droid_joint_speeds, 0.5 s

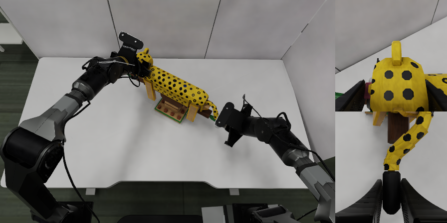R joints 12 78 -44 12 35 -59, 295 -212 162, 42 24 -88, 84 -48 26, 19. L joints -23 107 -89 -2 27 9, 496 94 231, 67 -32 -67, -48 -88 -6, 61. Camera 4 -2 856, 43 -1 -90, 2 -100 2

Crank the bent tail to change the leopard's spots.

[-0.07, 0.09, -0.03, 0.07, -0.04, -0.13, 0.87, 0.00, 0.00, 0.00, 0.00, 0.00, 0.00, 0.79]
